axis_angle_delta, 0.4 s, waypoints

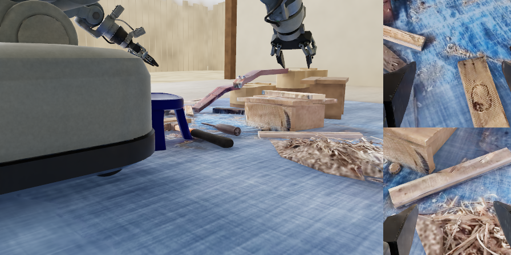R 411 -318 229, 74 28 -62, 35 -94 0, 62. L 416 302 226, 72 -30 -62, -39 -92 -1, 67. Camera -425 -827 245, 66 72 -19, 74 -68 0

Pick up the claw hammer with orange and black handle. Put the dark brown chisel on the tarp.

right position: -0.8 4.9 -1.2; rotation: -0.07 0.20 0.98 9.1; gripper: 5.4
left position: 0.9 -5.6 -1.0; rotation: 0.23 0.10 -0.97 12.5; gripper: 6.5
